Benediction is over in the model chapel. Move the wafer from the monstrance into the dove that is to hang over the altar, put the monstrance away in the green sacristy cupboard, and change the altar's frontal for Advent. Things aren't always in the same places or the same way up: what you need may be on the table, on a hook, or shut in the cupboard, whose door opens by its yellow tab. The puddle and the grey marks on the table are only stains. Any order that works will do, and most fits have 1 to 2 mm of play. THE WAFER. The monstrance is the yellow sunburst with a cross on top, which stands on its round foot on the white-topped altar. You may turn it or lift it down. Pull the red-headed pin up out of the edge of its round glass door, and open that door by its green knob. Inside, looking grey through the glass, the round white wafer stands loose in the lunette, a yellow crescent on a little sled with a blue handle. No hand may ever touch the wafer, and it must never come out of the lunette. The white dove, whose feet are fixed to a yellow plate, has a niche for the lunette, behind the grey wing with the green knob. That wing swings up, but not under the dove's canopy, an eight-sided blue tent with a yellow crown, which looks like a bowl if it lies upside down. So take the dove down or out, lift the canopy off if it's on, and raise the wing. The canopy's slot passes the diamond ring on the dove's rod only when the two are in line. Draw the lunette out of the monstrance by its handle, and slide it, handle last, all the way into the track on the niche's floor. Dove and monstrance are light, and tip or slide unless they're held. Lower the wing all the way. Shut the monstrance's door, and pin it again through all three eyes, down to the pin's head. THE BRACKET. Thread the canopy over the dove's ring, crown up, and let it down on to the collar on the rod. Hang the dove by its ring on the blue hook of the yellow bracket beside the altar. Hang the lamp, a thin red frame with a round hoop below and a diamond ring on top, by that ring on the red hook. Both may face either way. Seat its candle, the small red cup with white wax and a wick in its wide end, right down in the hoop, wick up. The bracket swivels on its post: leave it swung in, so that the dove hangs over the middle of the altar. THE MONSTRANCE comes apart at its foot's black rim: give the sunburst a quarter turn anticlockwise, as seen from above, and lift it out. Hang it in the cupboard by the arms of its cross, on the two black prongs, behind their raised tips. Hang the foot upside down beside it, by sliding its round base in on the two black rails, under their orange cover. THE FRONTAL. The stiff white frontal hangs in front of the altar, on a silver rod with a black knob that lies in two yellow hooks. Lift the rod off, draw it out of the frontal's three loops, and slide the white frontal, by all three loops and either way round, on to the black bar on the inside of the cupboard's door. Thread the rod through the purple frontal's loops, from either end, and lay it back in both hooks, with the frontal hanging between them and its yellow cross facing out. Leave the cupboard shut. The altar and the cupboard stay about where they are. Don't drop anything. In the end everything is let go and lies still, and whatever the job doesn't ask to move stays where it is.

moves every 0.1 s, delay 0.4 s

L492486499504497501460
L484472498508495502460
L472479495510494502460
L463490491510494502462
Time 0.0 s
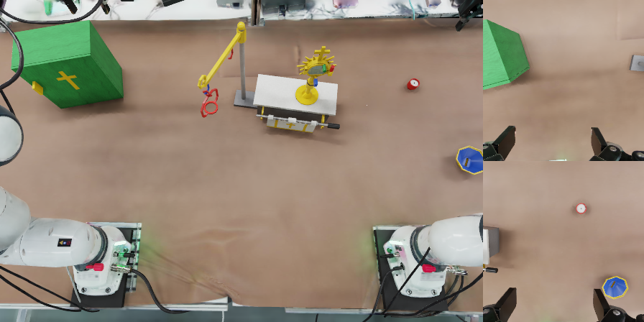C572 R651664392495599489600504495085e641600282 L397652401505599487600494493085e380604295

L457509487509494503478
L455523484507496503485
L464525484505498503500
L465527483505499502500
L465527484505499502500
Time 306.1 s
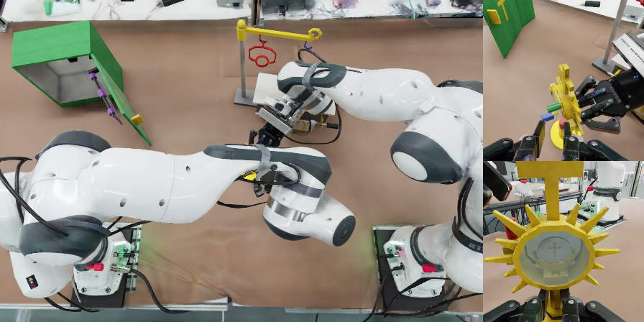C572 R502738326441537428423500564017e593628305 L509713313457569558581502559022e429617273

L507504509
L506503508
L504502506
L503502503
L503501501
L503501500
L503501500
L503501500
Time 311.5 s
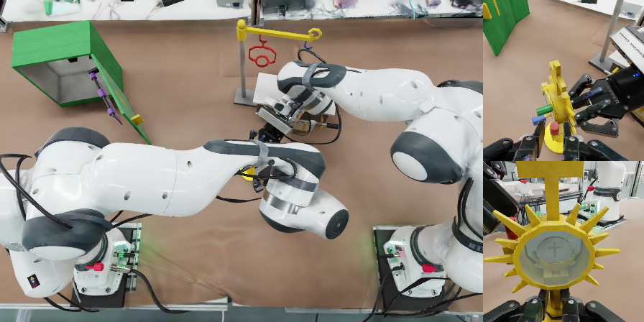C572 R502738326441537428423500563017e593628305 L509717317459570558582500557022e429617274

L498502501
L497504503
L497504504
L496505505
L496506506
L496505506
L497503505
L499501503
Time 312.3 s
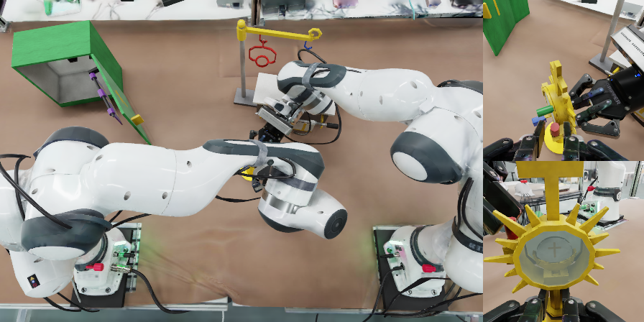C572 R502738326441537428423500563017e593628305 L509718317459570558582500557022e429617274

hold
hold
hold
hold
hold
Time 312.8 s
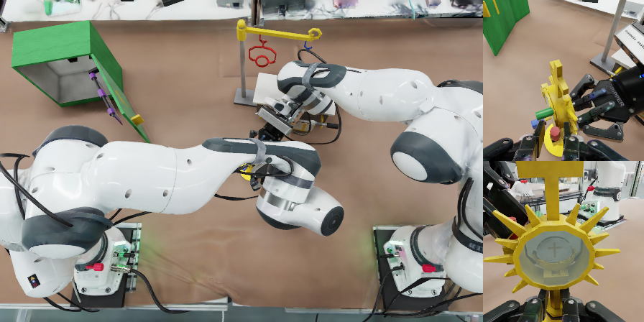C572 R502738326441537428423500563016e593628305 L508719319459570558582500557022e428617275

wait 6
L500501500499499500478
L500501500499499500478
L500501499499500500478
L500501499499500500489
L500501499499500500489
L500501499499500500489
hold
hold
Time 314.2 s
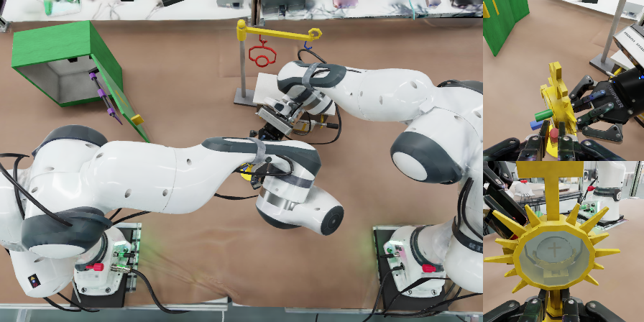C572 R502738326441537428423500563017e593628305 L508719319459570558582500558011e428616275

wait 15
L500496499
L500491499
L500487499
L500483500
L500479500
L500477499
L500475499
L500475499
L500474499
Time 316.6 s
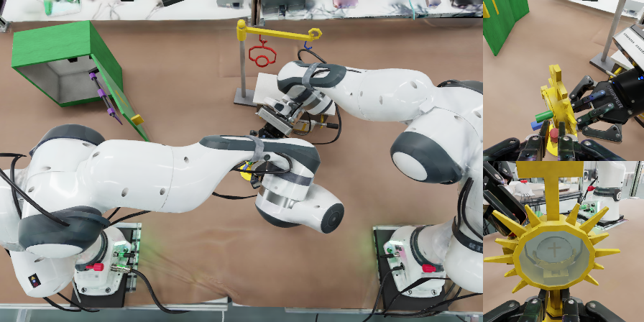C572 R502738326441537428423500563017e593628305 L507718319459571557582501557011e427616275

L501474499
L500479499
L498484500502498502490
L497489500501498502490
L497492500501498502490
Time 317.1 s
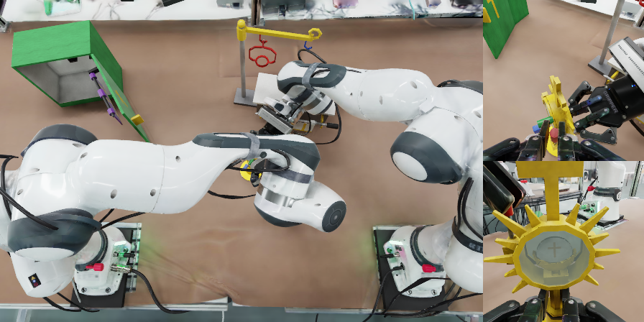C572 R502738326441537428423500563017e593628305 L508713319461572557582500557011e425614274

L497493500501498502490
L498492500501498502490
L498492500501498502490
L498492500501498502490
L498492500501498502490
L498492500501498502490
L498493500501498502490
L500495500
L501498500
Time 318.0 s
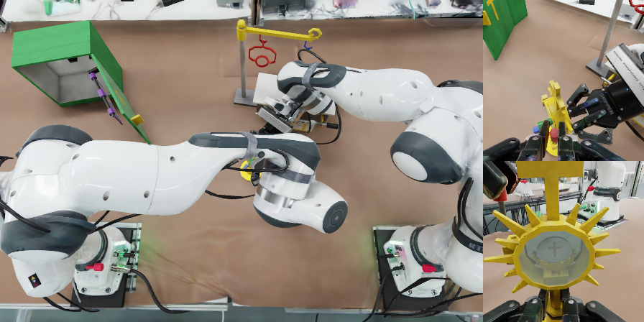C572 R502738326441537428423500563017e593628305 L508710319461572558583499556011e424613273

hold
hold
hold
L502501500
L502501500
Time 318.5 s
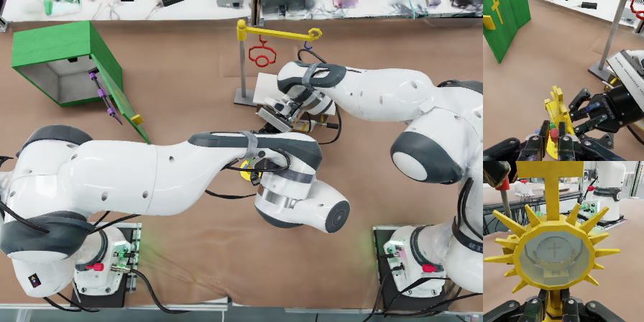C572 R502738326441537428423500563017e593628305 L507708319460571558582500558011e424613273

L502502500
L502502499
L502503499
L502503499
L506495493
L511487486
L511480481499501500490
L510477480498501499490
L497479485492503498490
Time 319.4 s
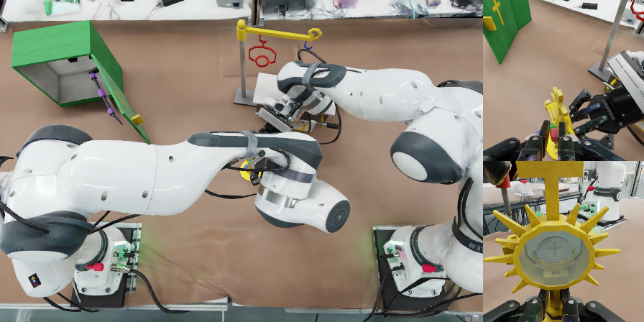C572 R502738326441537428423500563017e593628305 L507707319459571558582500558011e424613273

L483480491488504496490
L466480500483506494490
L454480506480508492490
L445483509479508490490
L439486508480508490490
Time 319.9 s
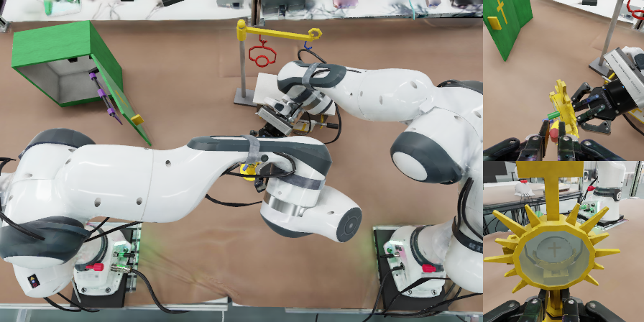C572 R502738326441537428423500563016e593628305 L510702312460574554582503557011e423612271

L440492506481508490490
L442498504481508490490
L447505504481508490490
L451510504480507490490
L456515504481507490490
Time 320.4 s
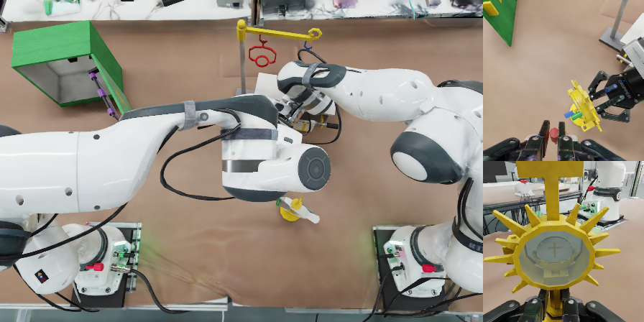C572 R502738326441537428423500563016e593628305 L498695312470590531587513548011e405601268

L460518504481506490490
L464522503481506490490
L466524503480505490490
L468526503480505490490
L468528503480505490490
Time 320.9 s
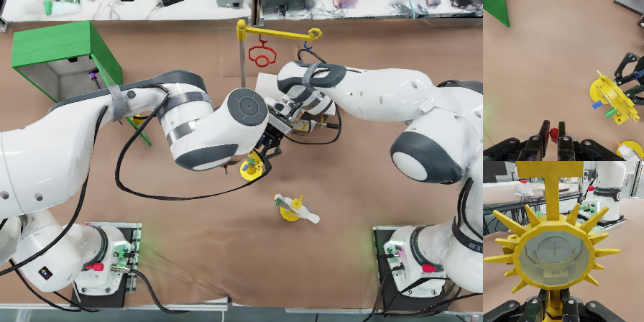C572 R502738326441537428423500563016e593628305 L483695311480598507592516535011e391596260

L470529501480505491490
L471531500480505492490
L474533497480505494490
L476535496481504495490
L478541493481504495490
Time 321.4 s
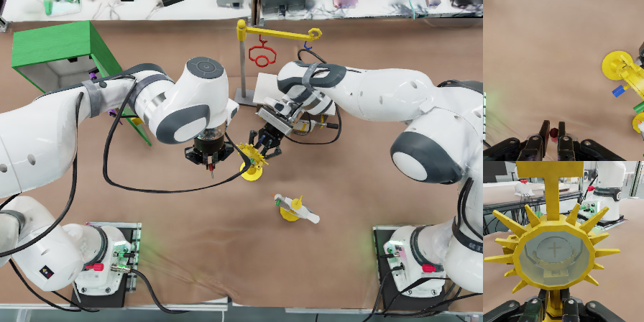C572 R502738326441537428423500563016e593628305 L472703311492597476597513520011e387596261

L479546491480504495490
L483539492485503496490
L486541491487502497490
L488542488488502497490
L490544486488502497490
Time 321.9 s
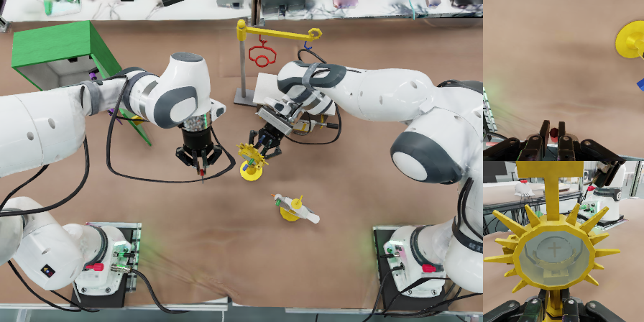C572 R502738326441537428423500563016e593628305 L465714309497588453599507509011e390597269

L490548485489501498490
L490551485490501498490
L492553486491500498490
L493541491495500499490
L493540494497499500490
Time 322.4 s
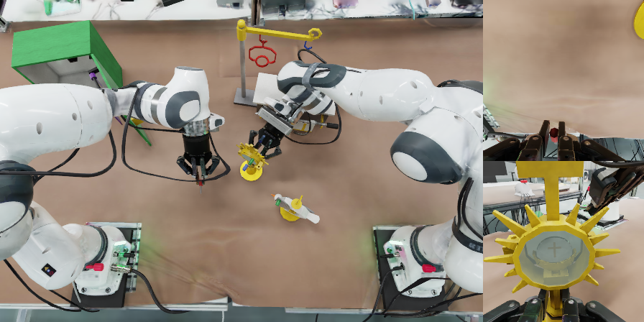C572 R502738326441537428423500563016e593628305 L462726305499579439600503502011e397601278

L495538497498499500490
L497530500
L497530502
L497529504
L497527504
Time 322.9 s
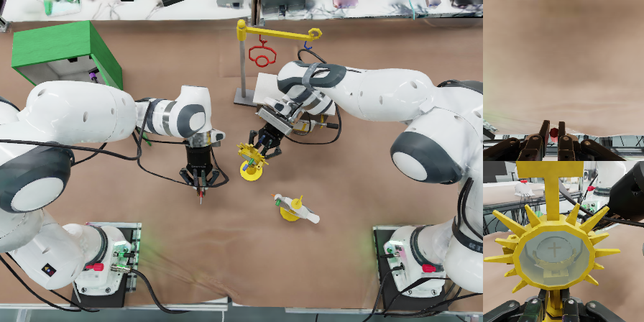C572 R502738326441537428423500563016e593628305 L461743298498570429600500498011e406607288

L497521504
L497519504
L497518504
L497517504502498500490
L497518504502498500490
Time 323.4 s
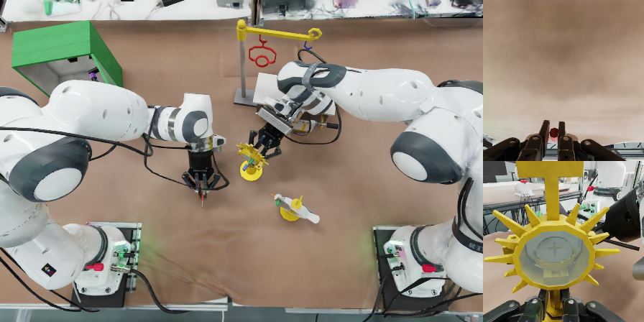C572 R502738326441537428423500563016e593628305 L461752297498569427600500498011e409611293

L496518504
L496518504502498501490
L496516504502498501490
L496513503502498501490
L496510503502498501490
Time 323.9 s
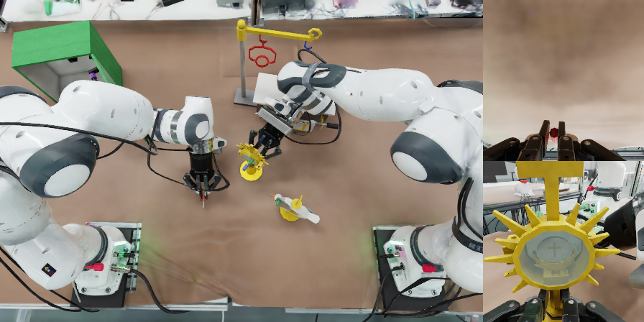C572 R502738326441537428423500563016e593628305 L461756298499569427600499498011e411614295

L496508503502498501490
L496507504502498500490
L496507504502498501490
L496507504502498501490
L495507504502498501490
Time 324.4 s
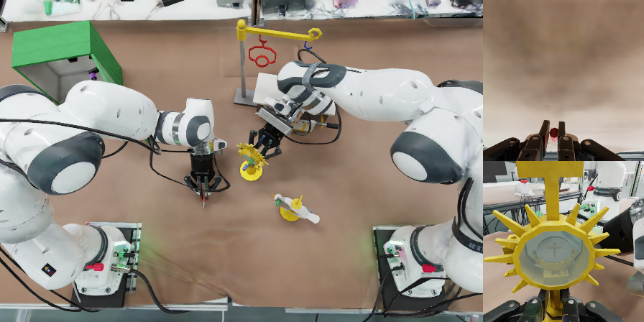C572 R502738326441537428423500563016e593628305 L461758297498569427600500498011e412615296

L495507503502498501490
L495507503502498501490
L495507503502498501490
L495507503502498501490
L495507503502498501490
L495506502
L495505501
L495503499
L496501498
L497499497
L497499497
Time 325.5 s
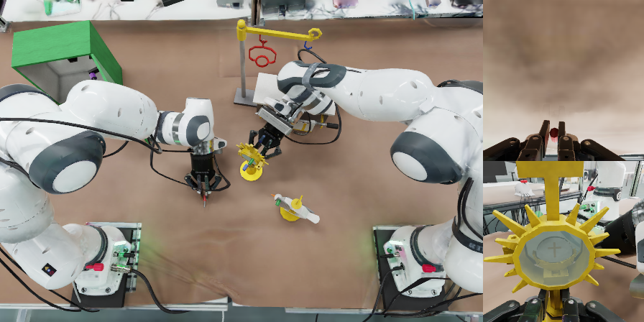C572 R502738326441537428423500563016e593628305 L461760299499570428600500499011e413615297

L497499497
L497499498
L497499498
L497499498
L497499498
L497499497
L497499498
L498498498
L498498499
L499497499
L499497499
L499497499
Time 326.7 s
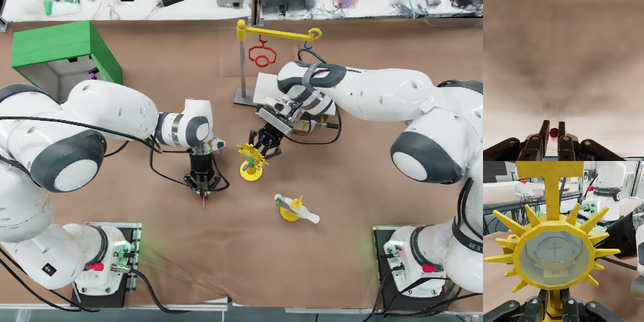C572 R502738326441537428423500563016e593628305 L460761299499570428600500499011e413616297

L499497499
L499497499
L498497499
L498500499
L498503499
L499503500
L499505500
L500507500
L500507500
L500506500
L500505500
L501504500
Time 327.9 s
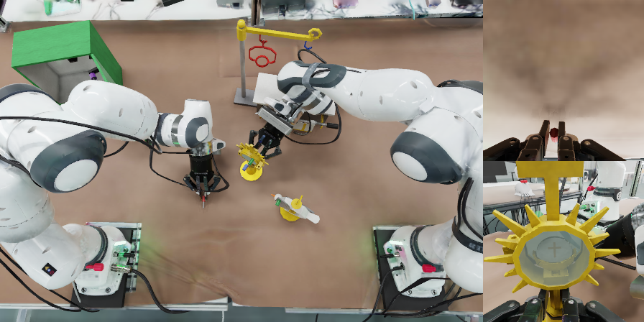C572 R502738326441537428423500563016e593628305 L460761299499570429600500499011e413616297

L501504500
L501503500
L501503500
L501503500
L501502501
L501502501
L501502501
L501502500
L501502500
L501502500
L501502500
L501502501
L502502501
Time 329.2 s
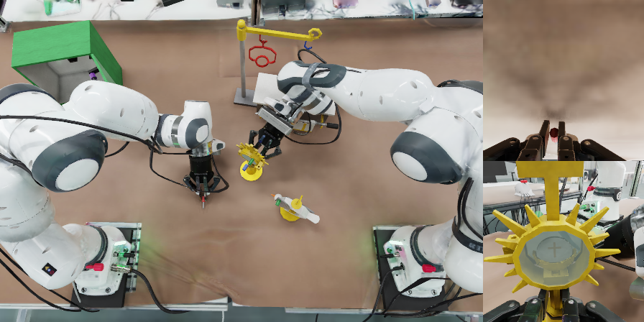C572 R502738326441537428423500563016e593628305 L459762298499570429600501499011e413616298

L502501501
L502501501
L502500501
L502500501
L502500502
L502500502
L502500502
L502500501
L502500501
L502500501500500499515
L502500501500500499515
L502500501500500499515
L502500501500500499507
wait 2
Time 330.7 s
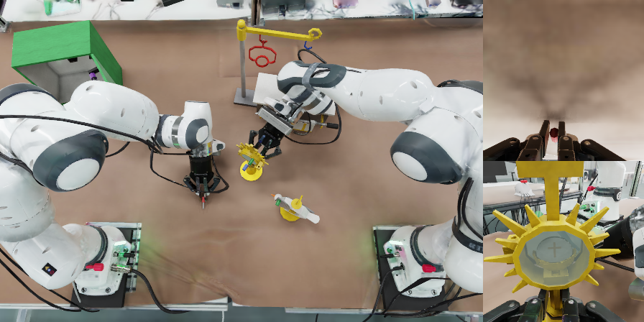C572 R502738326441537428423500563016e593628305 L459763298499570429600501499015e413617298

hold
hold
hold
hold
hold
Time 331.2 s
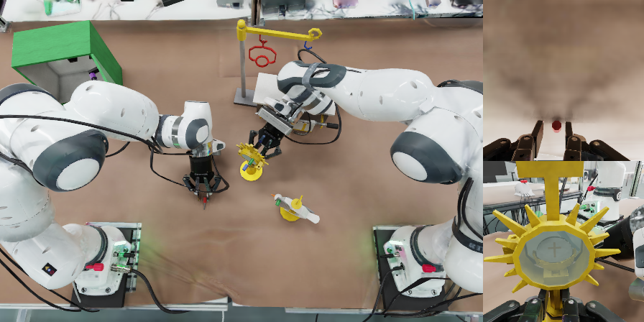C572 R502738326441537428423500563016e593628305 L460763298500570429600500500026e413617298

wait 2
L500494507
L500488513
L500482519
L498476521
L495479516
L492484510499502503500
L490488504500502503500
L490491500500503504500
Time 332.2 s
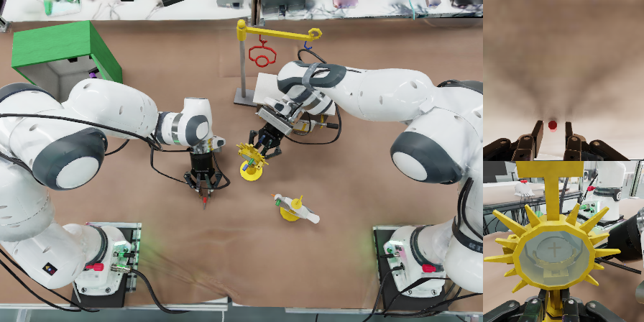C572 R502738326441537428423500563016e593628305 L461762301501571429600499501026e413617299

L490492500500503504500
L490492500500503504500
L490492500500502504500
L490492500500502504500
L490492500500502504500
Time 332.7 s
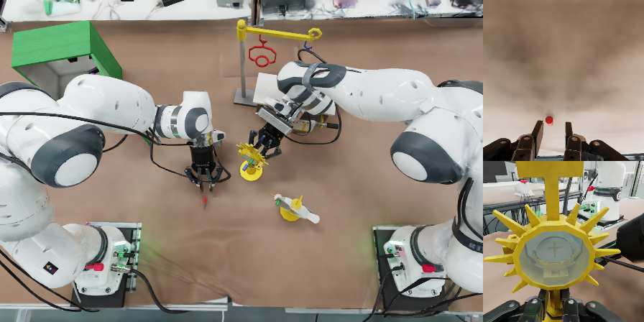C572 R502738326441537428423500563016e593628305 L462759305503570429600497502026e411616299

L490492500500502504500
L490492500500502504500
L492493501500502503500
L495494501
L497497500
L499499499
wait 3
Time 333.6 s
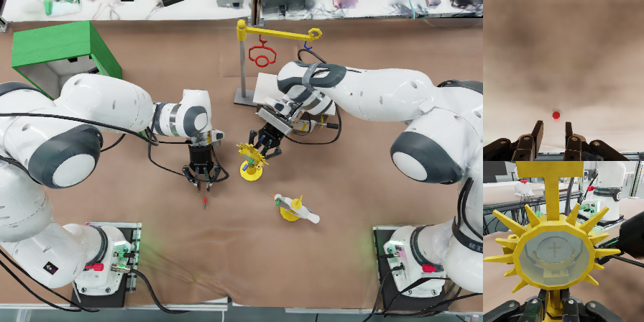C572 R502738326441537428423500563016e593628305 L460757305501570428600499500026e411616299

hold
hold
hold
hold
hold
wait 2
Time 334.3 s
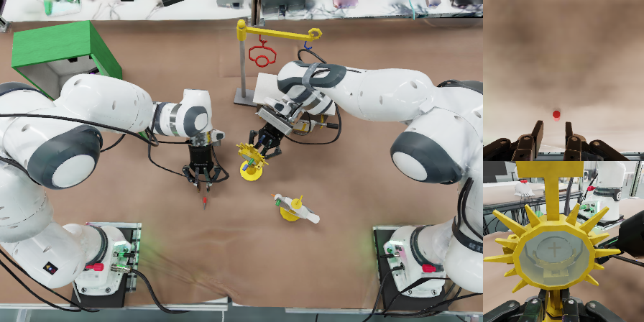C572 R502738326441537428423500563016e593628305 L460757305500570428600500500026e411615298

L506478502507503498500
L512457504514507496500
L518436505521509494500
L521424503524510493500
L519421499526511492500
L516424499526511492500
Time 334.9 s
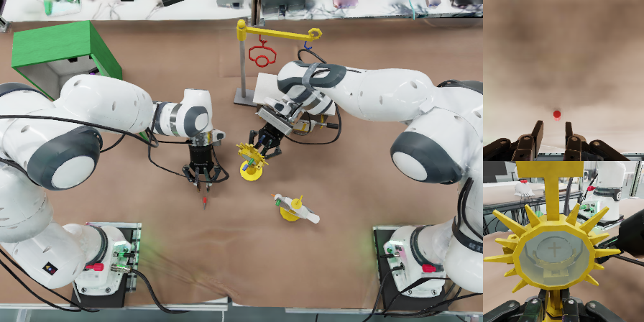C572 R502738326441537428423500563016e593628305 L460756305499570429600500499026e411615298

L515430500526511492500
L516435503525510492500
L518442504524510491500
L520447505524510491500
L521456506523510492500
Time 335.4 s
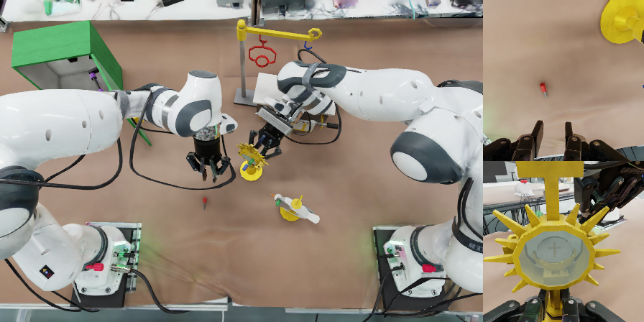C572 R502738326441537428423500563016e593628305 L470727308496588452598495482026e398601276

L523462506522509493500
L529474507522510493500
L535482508522511492500
L538494508521510492500
L538503507518509493500
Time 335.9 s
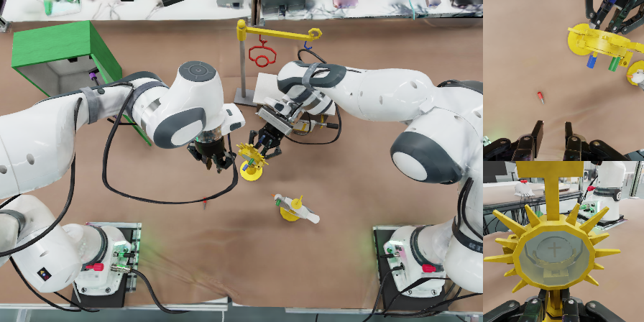C572 R502738326441537428423500563016e593628305 L477703310500598480594494467026e385596260

L534512506515508494500
L531518506513507495500
L530523506511506496500
L529527506509506496500
L528529506507505497500
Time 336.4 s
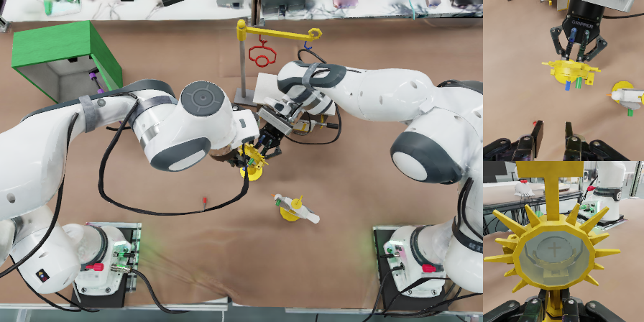C572 R502738326441537428423500563016e593628305 L487696313506600505590497456026e382595255

L525528505506504497500
L520524504504503497500
L516521502502502498500
L512519502
L510517502
